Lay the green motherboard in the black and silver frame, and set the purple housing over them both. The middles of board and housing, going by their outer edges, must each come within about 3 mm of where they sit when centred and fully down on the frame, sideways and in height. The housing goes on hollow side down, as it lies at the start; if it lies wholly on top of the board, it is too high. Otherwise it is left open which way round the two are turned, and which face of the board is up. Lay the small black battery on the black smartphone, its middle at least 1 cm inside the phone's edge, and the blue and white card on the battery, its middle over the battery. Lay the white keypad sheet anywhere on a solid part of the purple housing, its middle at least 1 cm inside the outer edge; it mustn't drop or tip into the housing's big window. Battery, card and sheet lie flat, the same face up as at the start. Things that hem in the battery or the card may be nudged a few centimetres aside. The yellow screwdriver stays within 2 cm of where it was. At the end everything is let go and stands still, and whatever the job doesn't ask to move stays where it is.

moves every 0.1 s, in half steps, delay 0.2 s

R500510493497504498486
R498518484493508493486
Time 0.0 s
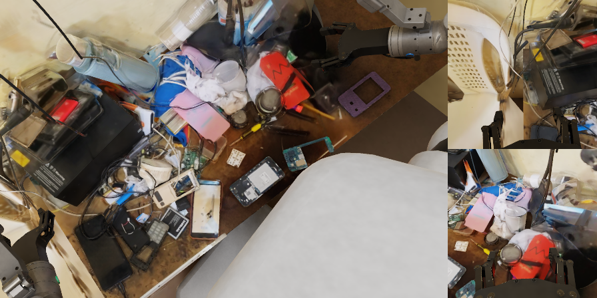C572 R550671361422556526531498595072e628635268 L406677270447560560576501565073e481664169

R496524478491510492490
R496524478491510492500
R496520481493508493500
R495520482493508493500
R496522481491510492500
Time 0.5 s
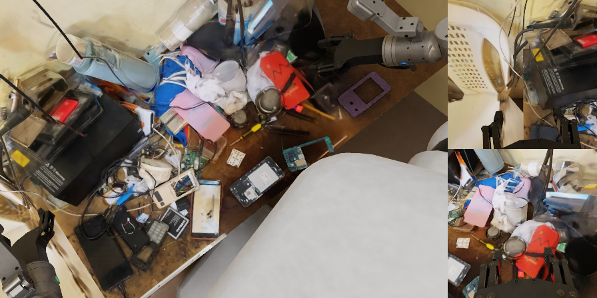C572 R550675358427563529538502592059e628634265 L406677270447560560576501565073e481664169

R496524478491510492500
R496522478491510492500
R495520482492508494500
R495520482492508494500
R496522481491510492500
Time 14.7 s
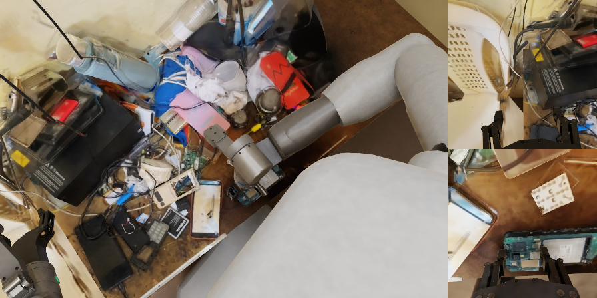C572 R513732298501600500579500562048e581641333 L406677270447560560576501565073e481664169

hold
hold
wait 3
R502504501
R503506502
R505506503
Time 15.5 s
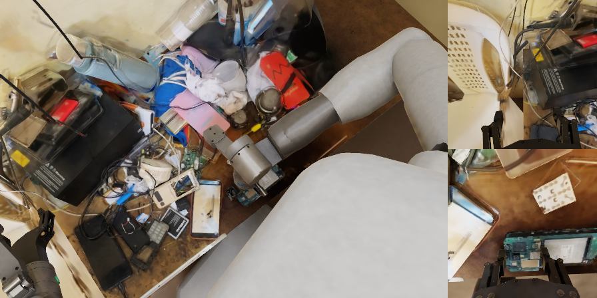C572 R513732298500600500579500562048e579639334 L406677270447560560576501565073e481664169

R503508502e490490510
R502510501e486488510
R501506506
hold
hold
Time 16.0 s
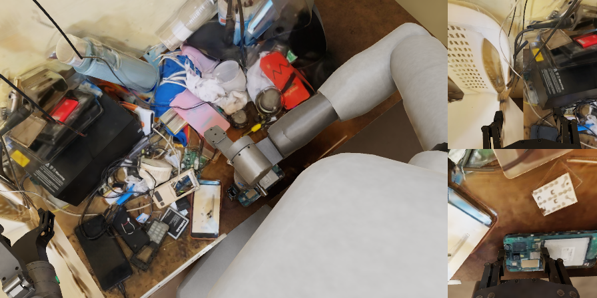C572 R513734298500600500578500562048e578638336 L406677270447560560576501565073e481664169

hold
hold
R500500500500500500514
R500500500500500500514
R500500500500500500510
hold
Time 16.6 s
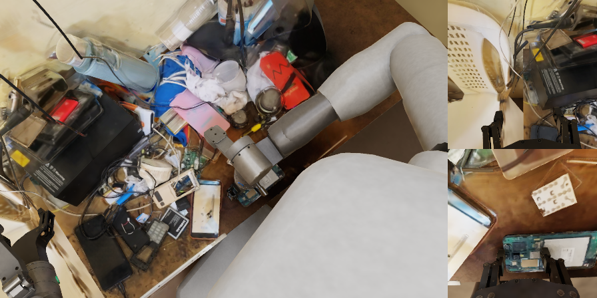C572 R513734298501600500578500562051e578638336 L406677270447560560576501565073e481664169

hold
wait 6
R502488501
R502476501
R501478503
R503484507
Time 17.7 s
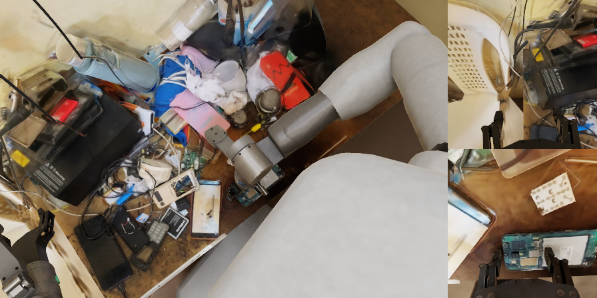C572 R514733298501600499578500562061e578638336 L406677270447560560576501565073e481664169

R510488510e503480514
R517492514e509474516
R521496519
R523500520
R524500519
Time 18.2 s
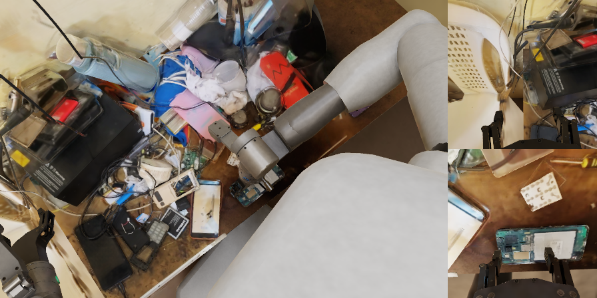C572 R516730301500600500579500562061e581633339 L406677270447560560576501565073e481664169

R525500517
R526500515
R526500515
R518500512
R518500512
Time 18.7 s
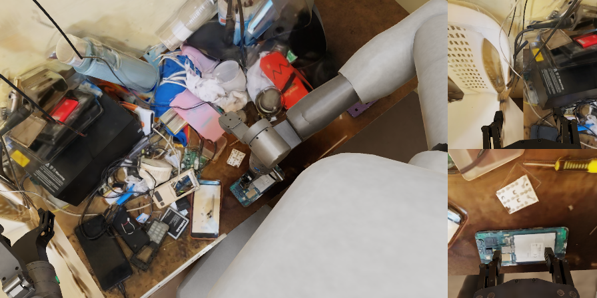C572 R522729306500600500579500562061e586629340 L406677270447560560576501565073e481664169

R521500512
R528500516
R528500516
R525500517
R525500517
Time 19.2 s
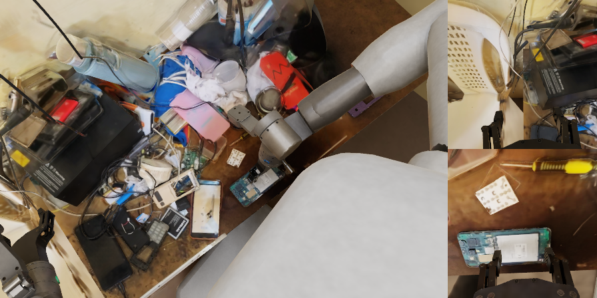C572 R527729310500600500579500562061e591625340 L406677270447560560576501565073e481664169

R525500517
R526500515
R516500508
R518500510
R521500512
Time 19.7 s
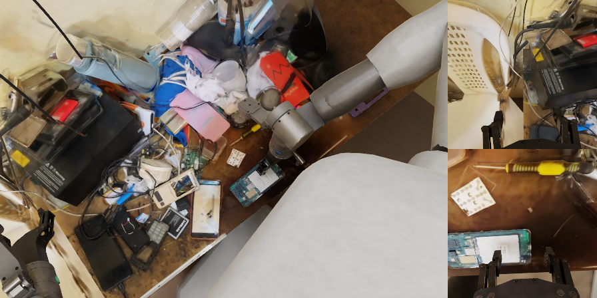C572 R533729314500600500579500562061e596620341 L406677270447560560576501565073e481664169

R528500516
R526500515
R525500517
R525500517
R526500518
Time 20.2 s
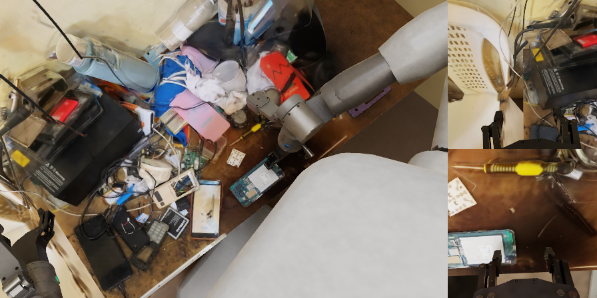C572 R538729318500600500579500562061e600616340 L406677270447560560576501565073e481664169

R528500516
R519502511
R519502511
R522500515
R528500519501502498500
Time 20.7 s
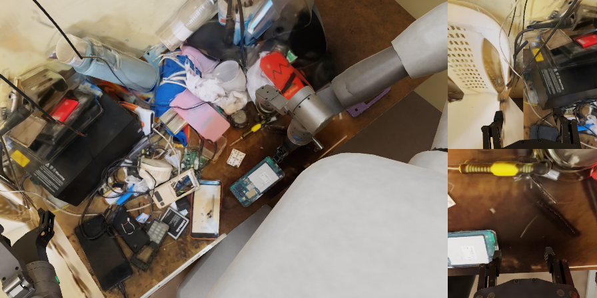C572 R543729322500600500579500562061e603612340 L406677270447560560576501565073e481664169

R526502518
R526502518
R526500518
R526500518
R528502516
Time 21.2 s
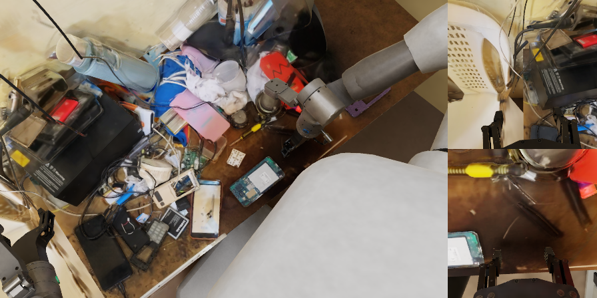C572 R548729326500600500579500561061e606608339 L406677270447560560576501565073e481664169

R519502511
R519500511
R520500513
R528502519
R526502518
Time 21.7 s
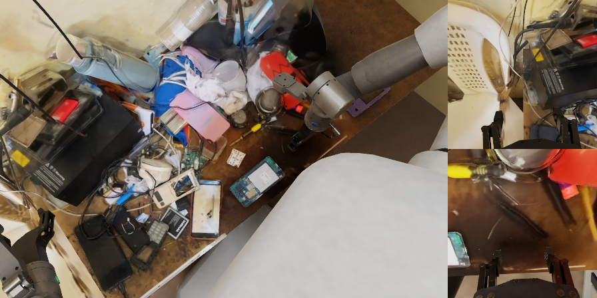C572 R553729330500600500579500561061e609605338 L406677270447560560576501565073e481664169

R529500517
R528500516
R529502517
R526502518
R519500511
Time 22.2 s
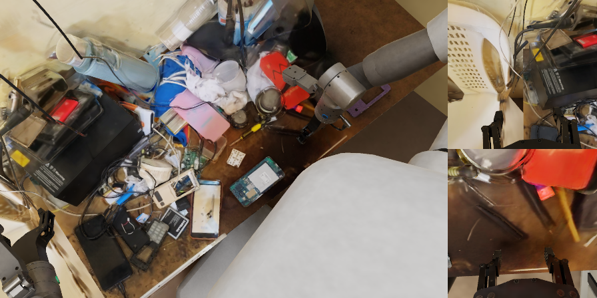C572 R559729334500600500579500561061e611601337 L406677270447560560576501565073e481664169

R519500511
R523500513
R528502519
R526502518
R528500516
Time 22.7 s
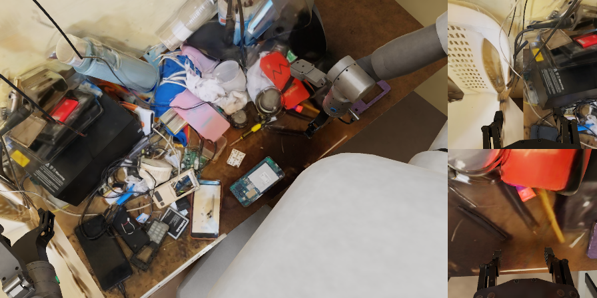C572 R564729338500600500579500561061e613598336 L406677270447560560576501565073e481664169

R528500516
R529502517
R526502518
R519500511
R519500511
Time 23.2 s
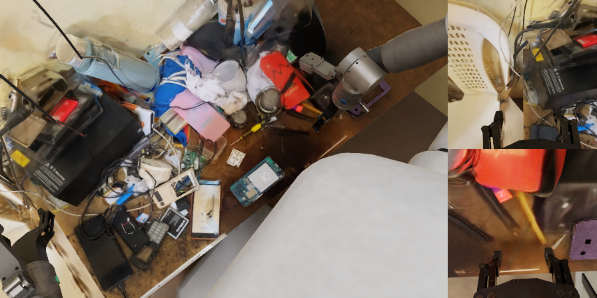C572 R570729343500600500579500561061e614596335 L406677270447560560576501565073e481664169

R523500513
R529500517
R528502516
R528502516
R528500516
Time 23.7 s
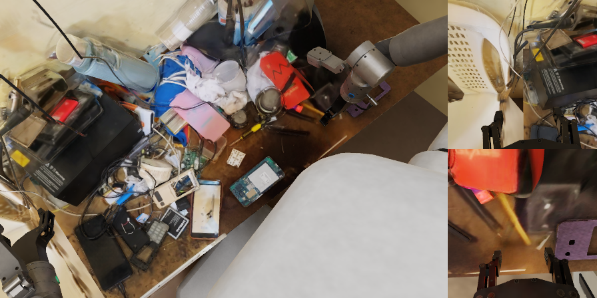C572 R574729347500600500579500561061e615594334 L406677270447560560576501565073e481664169

R528500519
R526500518
R519502511500502500500
R519502508
R519500511
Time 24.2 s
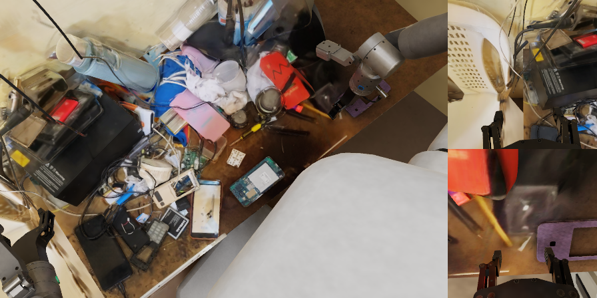C572 R580729351500600500579500561061e616593333 L406677270447560560576501565073e481664169

R522500515
R519500511
R519502508
R517502507
R514500507
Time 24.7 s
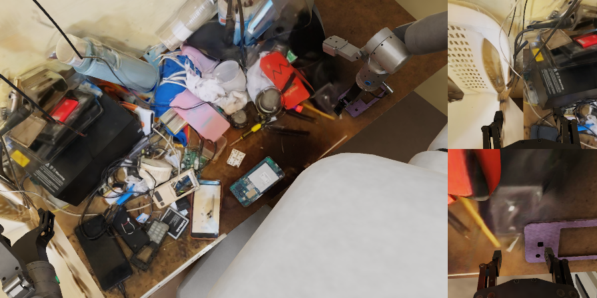C572 R584729354499600500580500560061e616592333 L406677270447560560576501565073e481664169

R513500506
R513500506
R511500505
R512500503
R512502503
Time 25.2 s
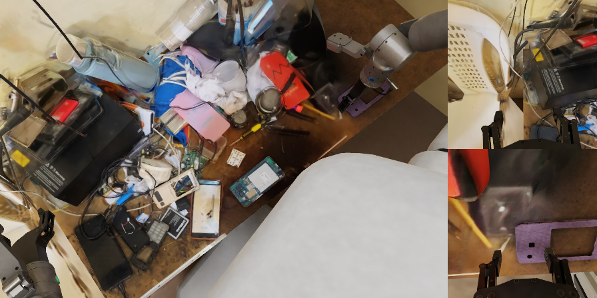C572 R586729356499600500580500560061e616591333 L406677270447560560576501565073e481664169

R512502503
R511500505
R509500504
R511500505
R509502504
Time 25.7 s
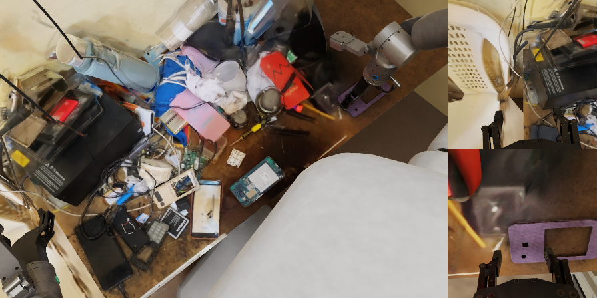C572 R588729357499600500580500560061e617591333 L406677270447560560576501565073e481664169

R512502503
R511500502
R507500500
R504500501
hold
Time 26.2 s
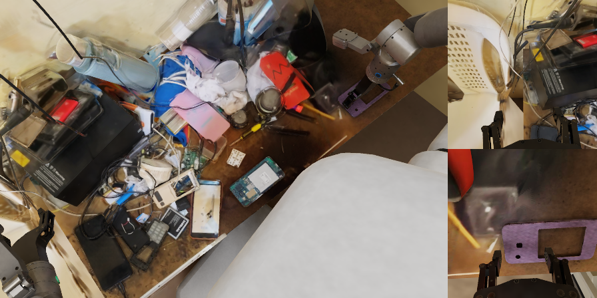C572 R590729359499600500580500560061e617591333 L406677270447560560576501565073e481664169

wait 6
R498504499
R498508499
R497510498
R497510498
R497510498
